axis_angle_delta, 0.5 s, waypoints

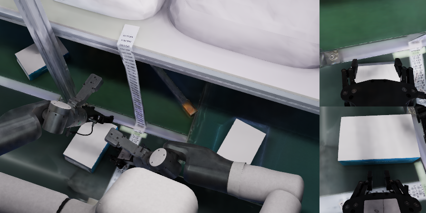R 273 233 41, 9 75 -66, 100 -10 2, 23. L 372 328 66, 53 -15 -83, -12 -99 10, 70. Camera -62 -63 1279, 40 16 -90, 38 -93 0

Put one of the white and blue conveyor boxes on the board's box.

right position: 0.0 0.0 0.0; rotation: 0.16 0.81 -0.56 0.7; gripper: 2.4
left position: -2.9 1.6 -0.1; rotation: -0.86 -0.49 -0.14 10.4
